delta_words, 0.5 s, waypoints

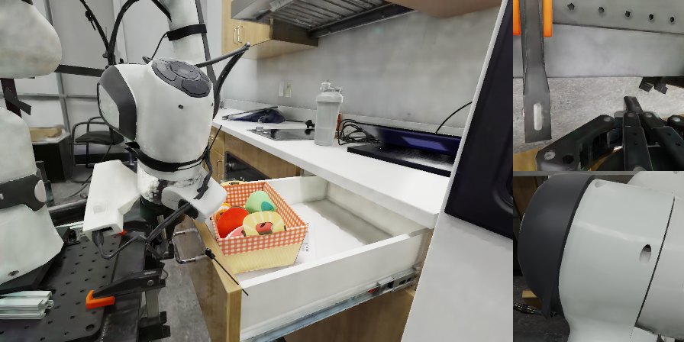R -172 299 412, -25 92 29, -36 -37 86, 1. Camera 387, 1 29 96, 100 -5 0

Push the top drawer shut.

R right 37 down 1 away 18 tipaway 0 close 1
